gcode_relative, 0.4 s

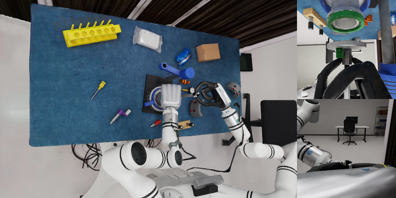R 408 17 330, -3 100 -2, 100 3 0, 18, tips -9 99 114, -28 115 144, -26 72 85, -38 80 64, -56 81 57. L 410 15 194, -3 -87 -50, 100 -5 2, 19, tips 22 97 108, 48 121 135, 41 79 83, 54 82 67, 68 86 54. Camera 345 507 967, 6 -42 -91, -1 -91 42

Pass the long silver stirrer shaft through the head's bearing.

T1 G91 G1 X0.1 Y0.1 Z-10.6 A0.0 B0.0 C0.0 S0.0
T2 G91 G1 X0.0 Y0.0 Z0.0 A0.0 B0.0 C0.0 S0.0
